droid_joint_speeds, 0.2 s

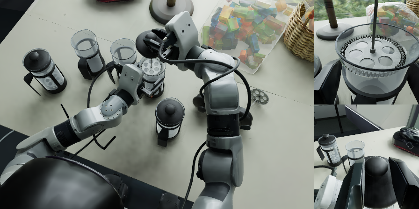R joints -74 -19 15 30 28 37 50, 403 67 255, 32 93 -19, 94 -33 -1, 26. L joints -32 34 -36 -7 -45 14 27, 404 66 114, 95 -26 -15, -27 -96 0, 68. Camera 83 -70 686, 37 14 -92, 35 -94 0

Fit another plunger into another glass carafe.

[0.30, 0.08, 0.08, 0.04, -0.10, -0.35, 0.00, 1.00, 0.00, 0.00, 0.00, 0.00, 0.00, 0.00, 0.00, 0.36]
